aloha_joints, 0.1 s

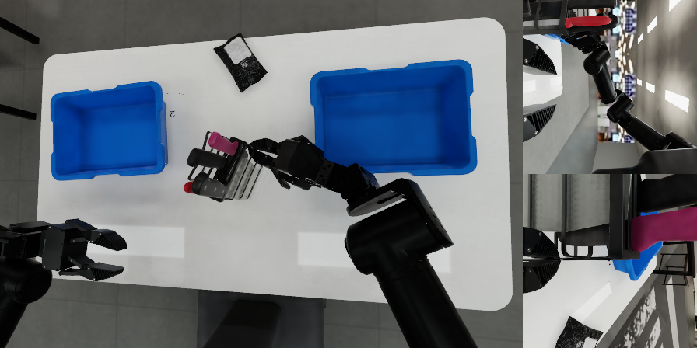R joints -32 -35 47 -72 -25 6 44, 526 -83 114, 31 82 -49, 93 -36 -1, 2. L joints -3 42 -22 -83 46 -22 -86, 317 143 240, -12 -99 10, -99 12 -1, 35. Camera 450 -200 702, 4 18 -98, 1 -98 -18
[-0.059, 0.727, -0.383, -1.456, 0.795, -0.388, -1.504, 0.37, -0.563, -0.609, 0.815, -1.261, -0.441, 0.101, 0.771, 0.02]

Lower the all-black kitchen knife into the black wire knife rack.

[-0.059, 0.727, -0.383, -1.456, 0.795, -0.388, -1.504, 0.38, -0.609, -0.565, 0.805, -1.165, -0.433, 0.085, 0.783, 0.00]
